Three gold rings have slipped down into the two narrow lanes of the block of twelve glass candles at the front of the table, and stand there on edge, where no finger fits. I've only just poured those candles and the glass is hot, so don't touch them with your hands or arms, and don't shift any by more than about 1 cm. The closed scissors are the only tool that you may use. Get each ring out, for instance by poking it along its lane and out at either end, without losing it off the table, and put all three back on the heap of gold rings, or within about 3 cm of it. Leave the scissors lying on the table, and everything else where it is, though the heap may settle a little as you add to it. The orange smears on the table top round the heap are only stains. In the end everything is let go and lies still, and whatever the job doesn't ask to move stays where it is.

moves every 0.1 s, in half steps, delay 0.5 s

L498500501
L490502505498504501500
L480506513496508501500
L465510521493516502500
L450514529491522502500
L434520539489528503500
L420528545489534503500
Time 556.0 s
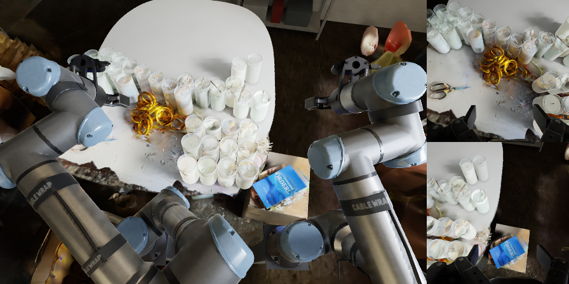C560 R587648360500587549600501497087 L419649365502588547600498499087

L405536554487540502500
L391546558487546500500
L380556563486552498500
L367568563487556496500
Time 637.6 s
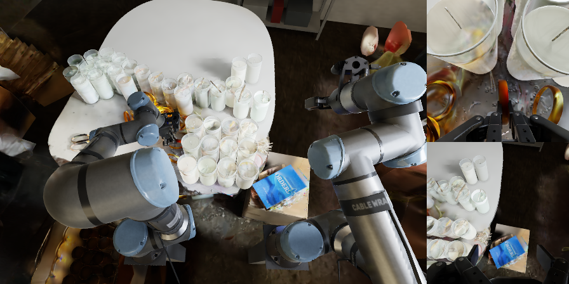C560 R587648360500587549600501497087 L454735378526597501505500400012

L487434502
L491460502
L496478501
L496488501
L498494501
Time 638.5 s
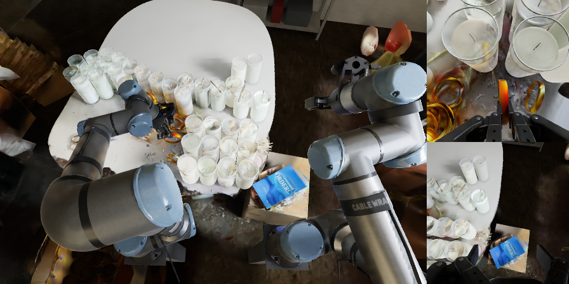C560 R587648360500587549600501497087 L451721378526596501505499400012

hold
hold
L484504506503504505490
L438512521505516512490
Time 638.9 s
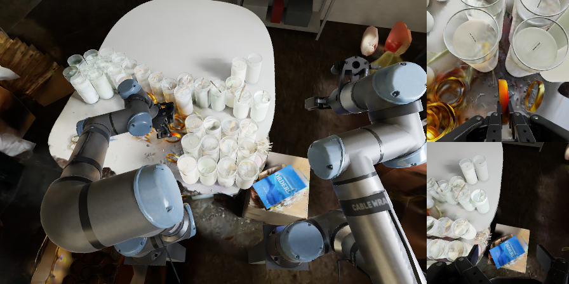C560 R587648360500587549600501497087 L451720378526597501505500400012

L376522541507532525490
L313530554508546536490
L272534558507556542490
L264532552504558543490
L299526539500548535490
L357518525499534525490
L413512514497520516490
L455508505498510508490
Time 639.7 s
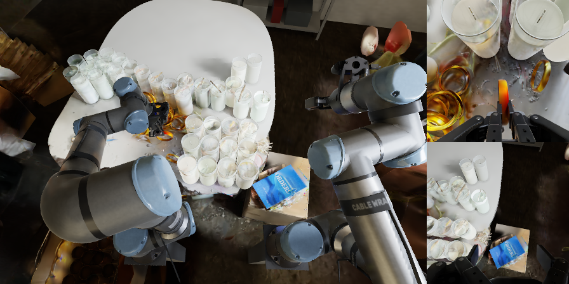C560 R587648360500587549600501497087 L439722382518598501494503400012

L479504502499504504490
L489504501
L496502501
hold
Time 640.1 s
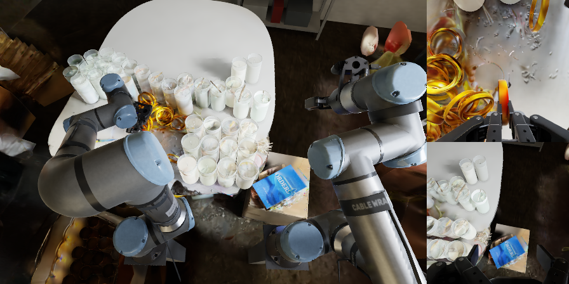C560 R587648360500587549600501497087 L414725387503600501473501404012

hold
hold
hold
L502508501
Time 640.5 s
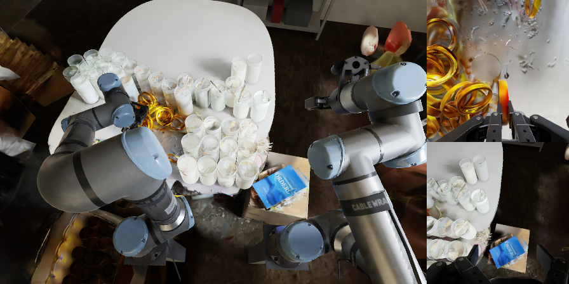C560 R587648360500587549600501497087 L410726388500600500470500405012

L503514503
L503520503
L503522503
L503524503
L503522503
L503520503
L503520503
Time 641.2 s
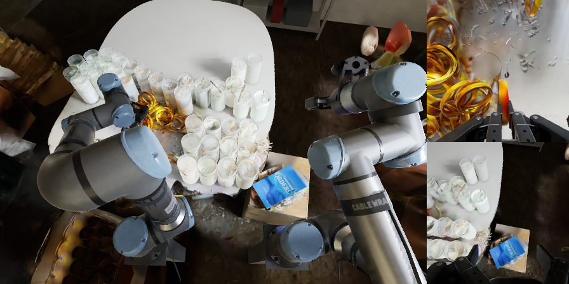C560 R587648360500587549600501497087 L410726388500600500470500405012

L504518501
L504516501
L504514501
L504514501
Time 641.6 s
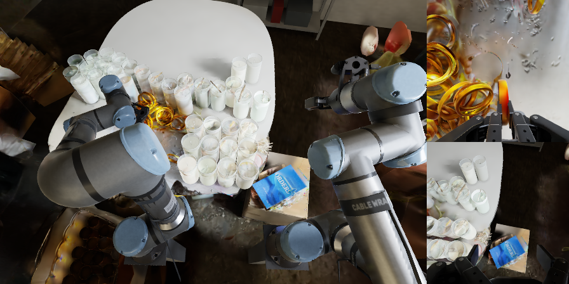C560 R587648360500587549600501497087 L410729389500600500470500405012

L502512501
L502512501
L502510501
L502510499
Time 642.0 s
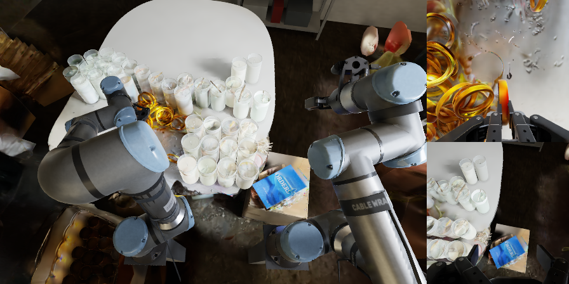C560 R587648360500587549600501497087 L410731389500600500470500405012

L504510499
L504510499
L504510501
L502510501
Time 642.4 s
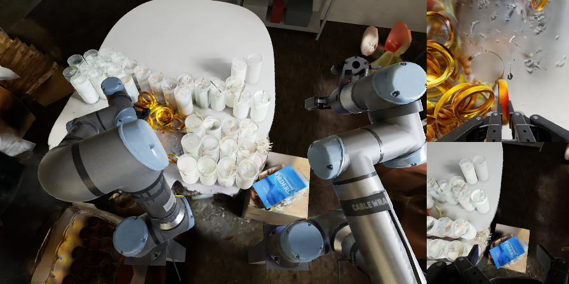C560 R587648360500587549600501497087 L410732390500600500470500405012

L502510501
L502510501
L502508499
L502506499
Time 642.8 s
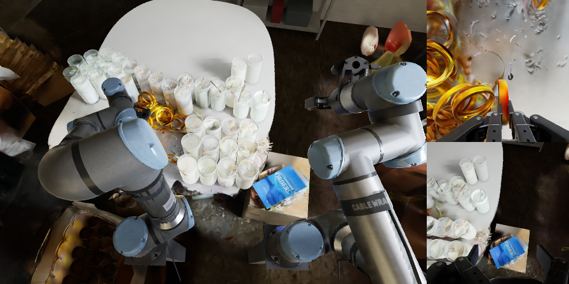C560 R587648360500587549600501497087 L410733390500600500470500405012

L502504499
L502504499
L502502499
L502502499
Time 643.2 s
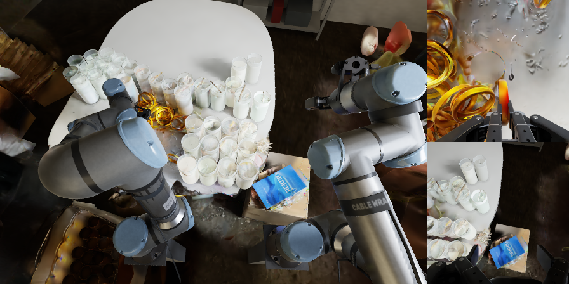C560 R587648360500587549600501497087 L410734390500600500470500405012

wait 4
L500500500500500500515
L500500500500500500515
L500500500500500500515
L500500500500500500515
L500460500500500500507
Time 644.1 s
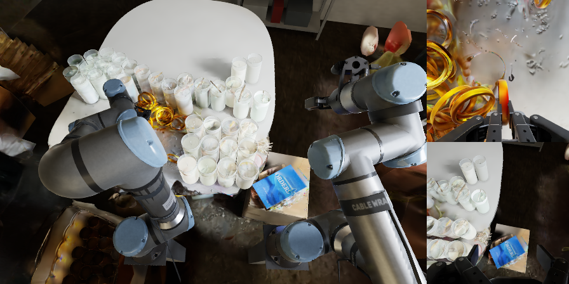C560 R587648360500587549600501497087 L411735390500600500470500405012

L500420500
L500420500
L499432502
L499456502
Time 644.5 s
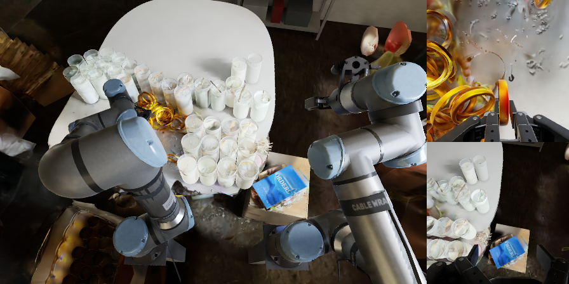C560 R587648360500587549600501497087 L411735390500600500470500405023

L499476502
L499486502
L499492502
hold
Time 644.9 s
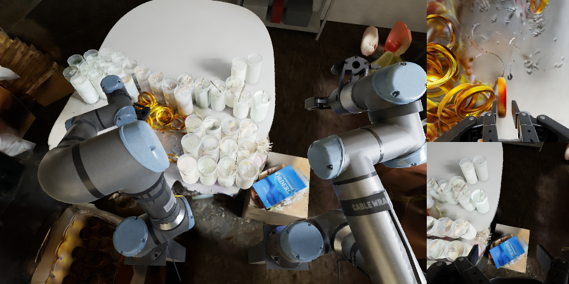C560 R587648360500587549600501497087 L411729390500600500470500405026

hold
hold
L500504500
L500504500
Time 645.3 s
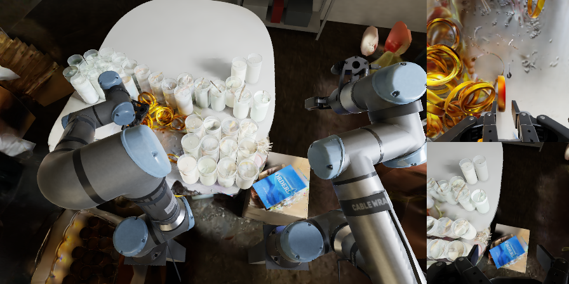C560 R587648360500587549600501497087 L411725390500600500470500405026

L500504500
L501504498
L501504498
L501504498
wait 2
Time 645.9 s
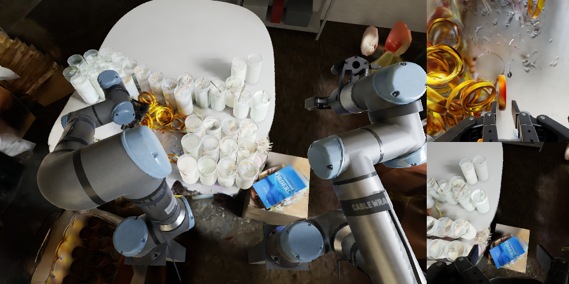C560 R587648360500587549600501497087 L411724390500600500470500405026

hold
hold
hold
L552498465498500491500
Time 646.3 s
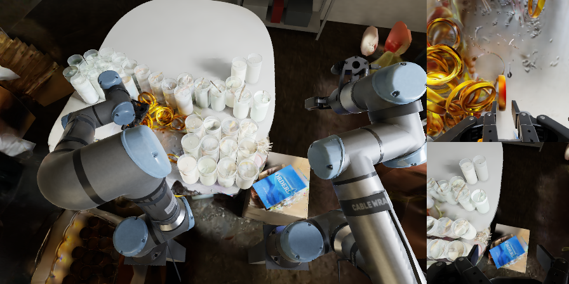C560 R587648360500587549600501497087 L411725390500600500470500405026

L663498383494496471500
L767500299487492452500
L744500315488494457500
L686500354489494466500
L655504370490494470500
L601504413493496481500
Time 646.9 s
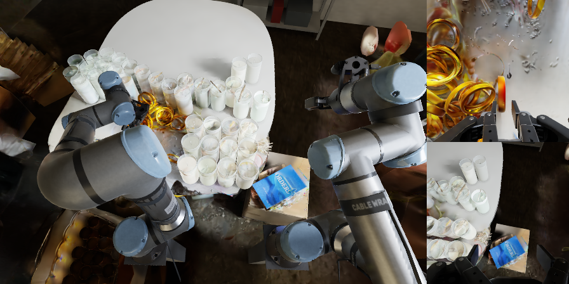C560 R587648360500587549600501497087 L412725389501600500470500405026

L568502439496498486500
L540502464498498493500
L520500481
L511500491
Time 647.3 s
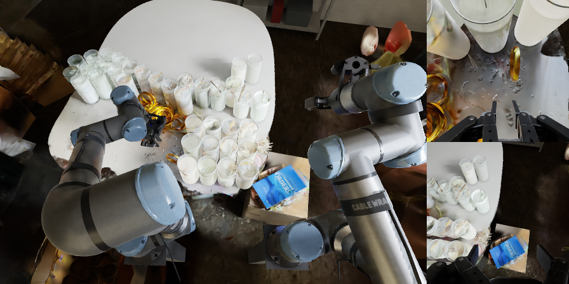C560 R587648360500587549600501497087 L440725369518598495473500404026

L506498495
hold
hold
hold
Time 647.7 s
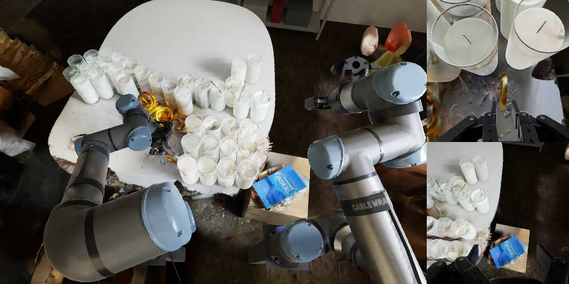C560 R587648360500587549600501497087 L449726360525597493474500403026

hold
hold
L501508504500504500507
L503516503500506500507
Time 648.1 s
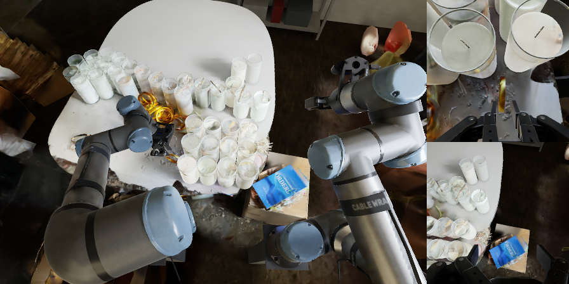C560 R587648360500587549600501497087 L450725359525597493474500403026

L505522506500508500507
L503522503500508500507
L504524501500506500500
L504522499
L504522499
L505520497
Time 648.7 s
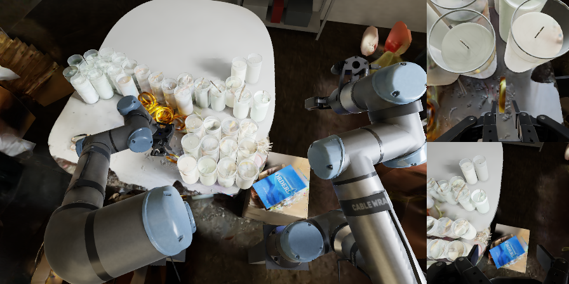C560 R587648360500587549600501497087 L451726359525597493474500404030

L505520497
L505518497
L502516499
L502516499
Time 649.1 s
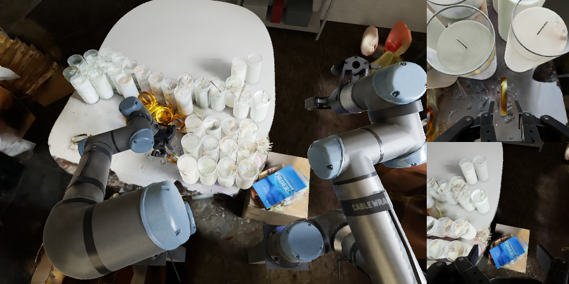C560 R587648360500587549600501497087 L451728360525597493471500404034

L502514499
L502514499
L502512499
L502512499
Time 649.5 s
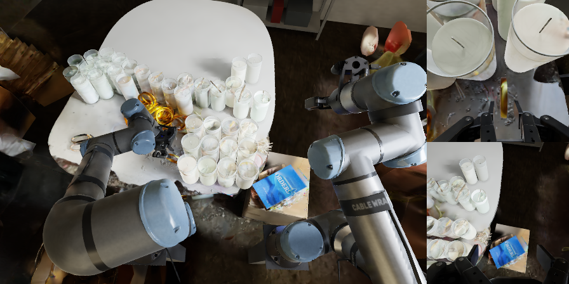C560 R587648360500587549600501497087 L452731360525597493471500404034

L502510499
L502510499
L502510499
L502510499
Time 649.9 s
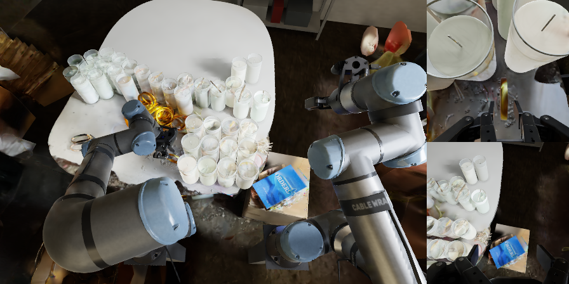C560 R587648360500587549600501497087 L452732359525597493471500404034

L502510499
L502510499
L502510499
L502510499
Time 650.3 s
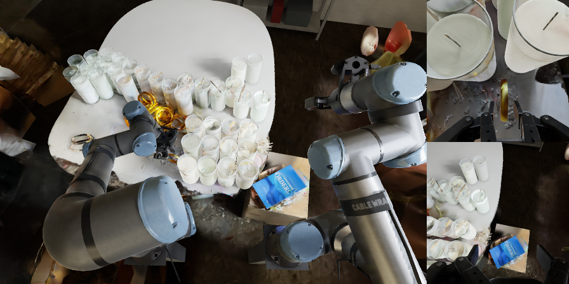C560 R587648360500587549600501497087 L452733359525597493471500404034

L502508501
L502506501
hold
hold
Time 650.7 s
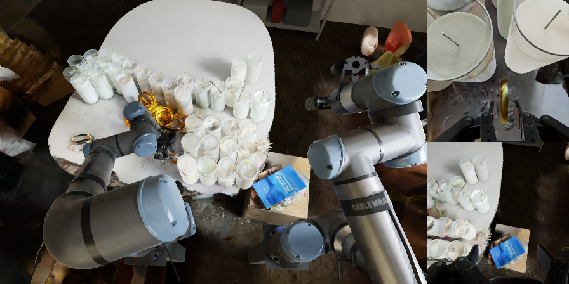C560 R587648360500587549600501497087 L452734359525597493471500404034

hold
hold
hold
hold
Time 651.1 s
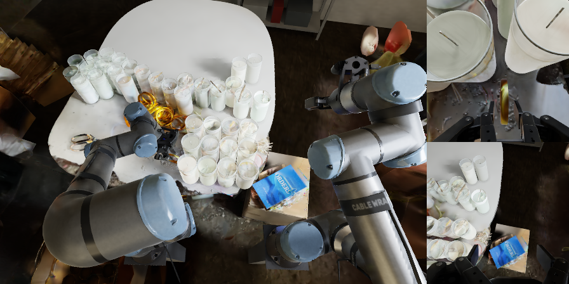C560 R587648360500587549600501497087 L453735359525597493471500404034

hold
L500500500500500500466
L500498500500500500466
L500498500500500500466
hold
L500498500500500500480
L500498500500500500488
L487468500500500500488
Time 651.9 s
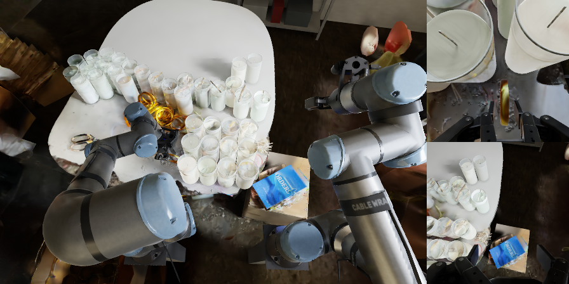C560 R587648360500587549600501497087 L453735359525597493471500404033

L474440503500500500488
L476442503
L479454502
L487472502
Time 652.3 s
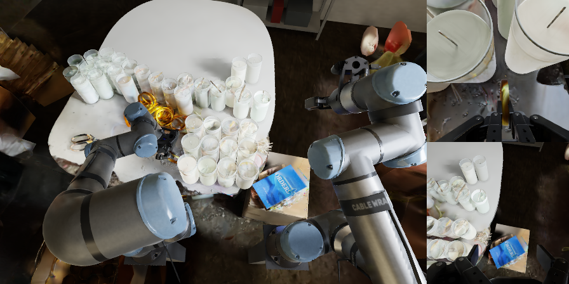C560 R587648360500587549600501497087 L453735359525597492471500404012

L491484502
L496492501
L498496501
hold
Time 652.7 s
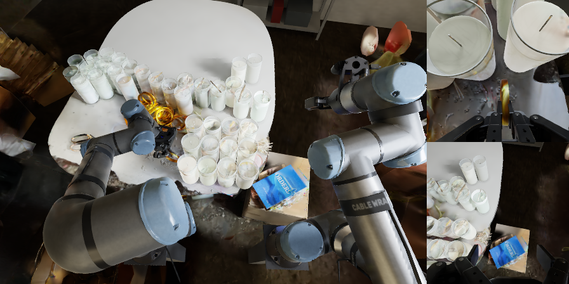C560 R587648360500587549600501497087 L451730359525596492471500404012

hold
hold
hold
L495500511499498502490
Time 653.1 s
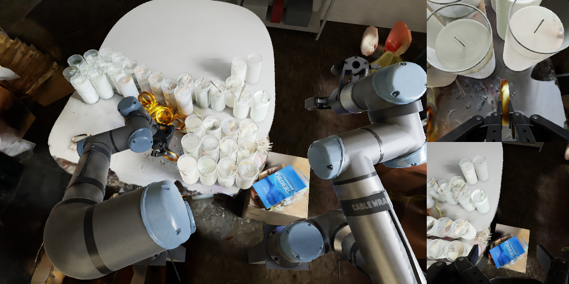C560 R587648360500587549600501497087 L450728359525596492471500404012

L482496539500490508490
L465492577497480516490
L450490621498468527490
L440488662499456533490
L437490688502450536490
L443494696506446537490
L453500682507450533490
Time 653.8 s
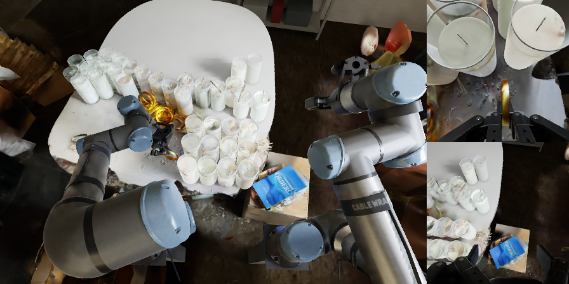C560 R587648360500587549600501497087 L449727361524597493472500404012

L466504646507460525490
L480504598506474516490
L489504559504484509490
L495504530503492505490
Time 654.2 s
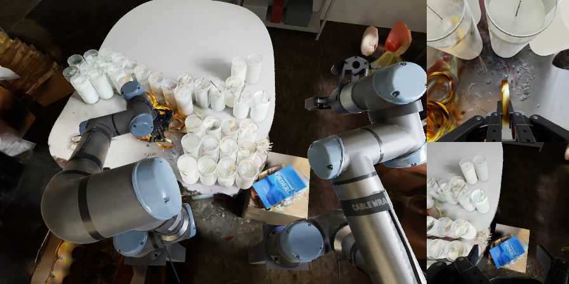C560 R587648360500587549600501497087 L442726378513599495488497401012

L498502514
L500502506
hold
hold
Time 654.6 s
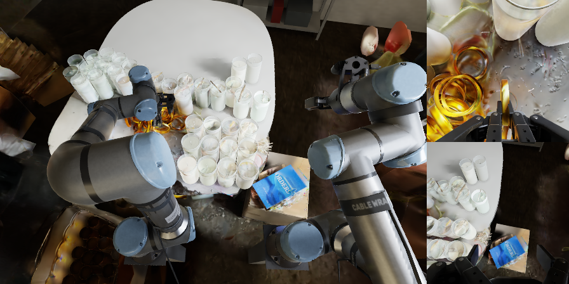C560 R587648360500587549600501497087 L437725397502600499505499400012

hold
hold
hold
hold
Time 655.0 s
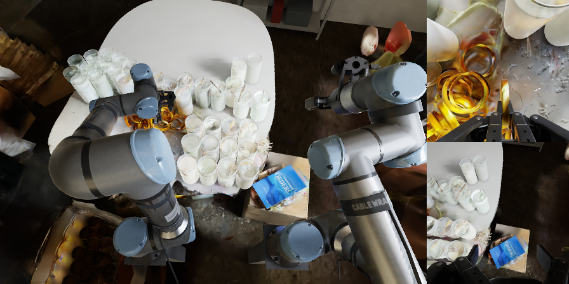C560 R587648360500587549600501497087 L437726399500600500508500400012

L499508502
L497514503
L496520507
L496522507
L496524507
L496522507
L496522505
L496520505
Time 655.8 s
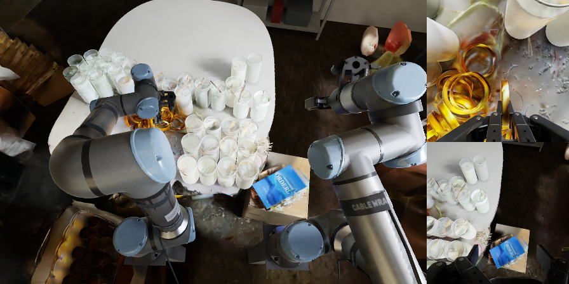C560 R587648360500587549600501497087 L437726400500600500508500400012

L496518505
L496516505
L497514503
L497512503
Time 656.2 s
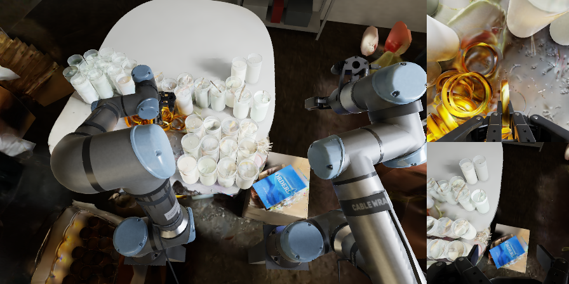C560 R587648360500587549600501497087 L436729401500600500508500400012

L497512503
L498510501
L498510501
L498510501
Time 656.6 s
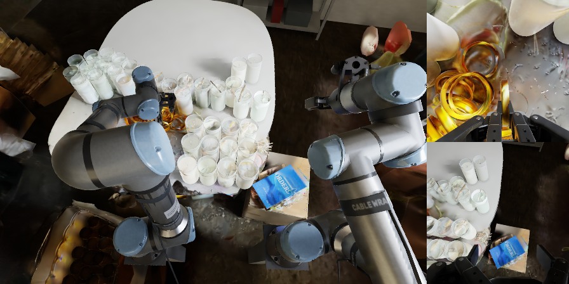C560 R587648360500587549600501497087 L436731402500600500508500400012

L498510501
L498510501
L498510501
L498510501
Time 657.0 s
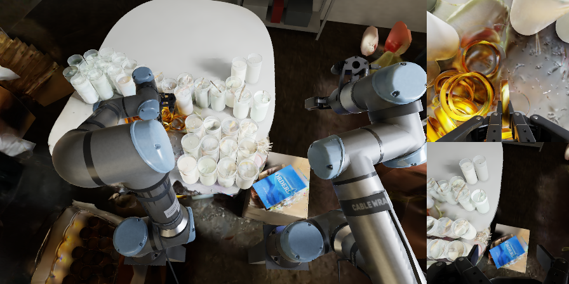C560 R587648360500587549600501497087 L436732402500600500508500400012

L498508501
L498508501
L498508501
L498508501
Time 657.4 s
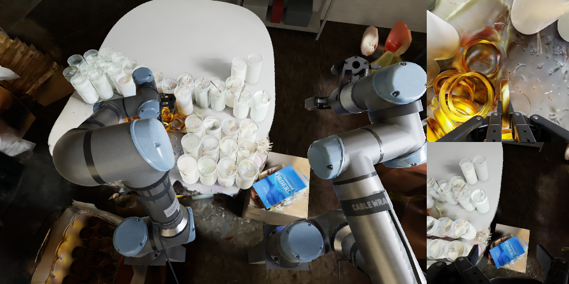C560 R587648360500587549600501497087 L435733402500600500508500400012

L500506500
hold
hold
hold
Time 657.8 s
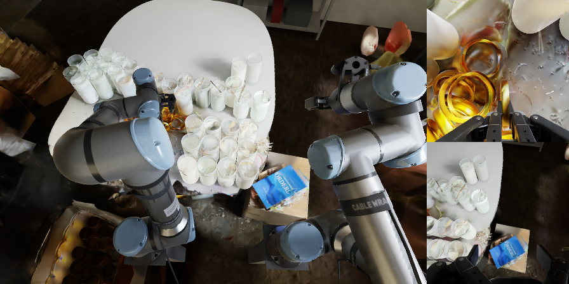C560 R587648360500587549600501497087 L435734403500600500508500400012

hold
L501502498500500500515
L500500500500500500515
L500500500500500500515
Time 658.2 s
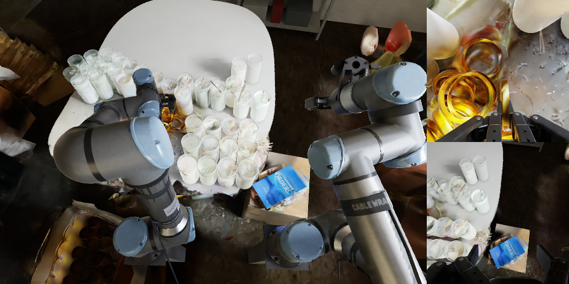C560 R587648360500587549600501497087 L435735403500600500508500400012

L500500500500500500515
L500464500500500500507
L500430500
L500394500
L499370502
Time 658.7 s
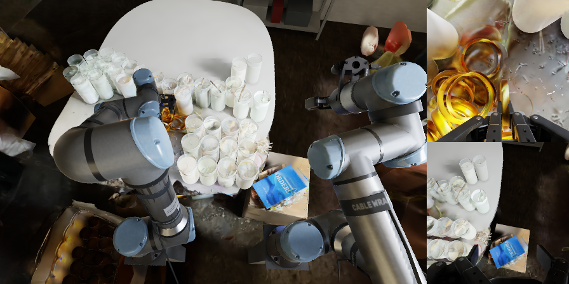C560 R587648360500587549600501497087 L435735403500600500508500400016

L499394502
L499422502
L499452502
L499474502
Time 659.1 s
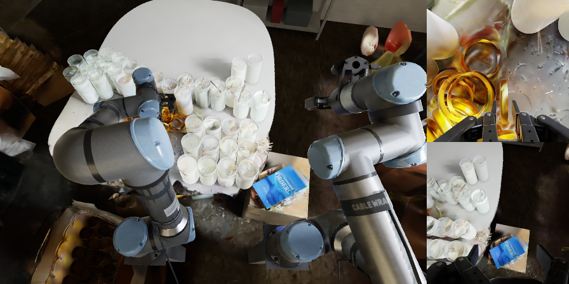C560 R587648360500587549600501497087 L435732403500600500508500400027

L499484502
L499490502
L499494502
hold
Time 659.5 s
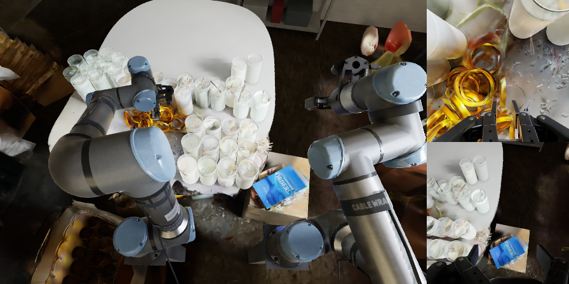C560 R587648360500587549600501497087 L435720403500600500508500400026

hold
hold
hold
hold
